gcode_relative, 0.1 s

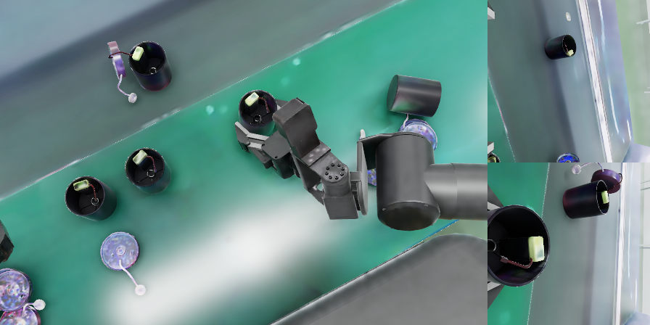R 376 -92 19, 84 21 -50, 24 -97 0, 61. L 364 344 167, 80 -17 -57, -23 -97 -3, 107. Camera 153 33 786, 21 -9 -97, -42 -91 0

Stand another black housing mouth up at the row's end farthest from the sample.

T1 G91 G1 X0.5 Y0.3 Z-0.1 A0.0 B0.0 C0.0 S46.7
